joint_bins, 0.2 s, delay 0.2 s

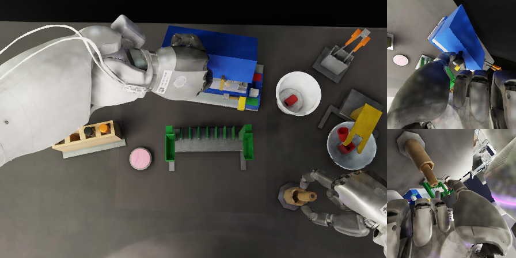R joints 68 -90 -17 117 -86 -17 18, 296 -208 132, -3 67 -74, -100 -3 1, 31, tips -54 -66 200, -50 -105 199, -29 -70 100, -9 -76 95, 9 -85 85. L joints 120 -19 -57 80 -132 -37 10, 531 29 201, 57 -14 -81, -8 -99 12, 18, tips -44 83 192, -42 109 192, -23 78 97, -4 79 90, 17 85 83. Camera 302 11 866, 16 1 -99, 4 -100 -1

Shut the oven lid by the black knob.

128 128 128 128 128 128 128 93 128 128 128 128 128 128 128 128 128 128 128 128 128 128 128 129 130 123 132 127 128 122 32 128 128 128 128 128 128 128 128 128 128 128 128 128 128 128
